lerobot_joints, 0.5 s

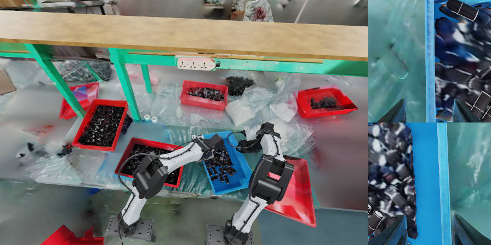R joints -21 114 89 -54 -25 -30, 417 -314 94, 32 32 -89, 25 -94 -25, 42. L joints -48 120 99 -50 -19 -65, 359 -88 93, 43 0 -90, 31 -94 15, 42. Camera -74 -15 887, 64 4 -77, 8 -100 1
{"right_j1.pos": -20.9, "right_j2.pos": 113.6, "right_j3.pos": 88.9, "right_j4.pos": -53.5, "right_j5.pos": -24.7, "right_j6.pos": -30.1, "right_grip.pos": 43, "left_j1.pos": -47.9, "left_j2.pos": 120.2, "left_j3.pos": 98.8, "left_j4.pos": -50.4, "left_j5.pos": -18.7, "left_j6.pos": -65.1, "left_grip.pos": 43}

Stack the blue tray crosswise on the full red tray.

{"right_j1.pos": -21.0, "right_j2.pos": 115.7, "right_j3.pos": 90.1, "right_j4.pos": -49.5, "right_j5.pos": -24.3, "right_j6.pos": -30.8, "right_grip.pos": 43, "left_j1.pos": -48.3, "left_j2.pos": 121.2, "left_j3.pos": 98.6, "left_j4.pos": -49.3, "left_j5.pos": -20.7, "left_j6.pos": -65.8, "left_grip.pos": 43}
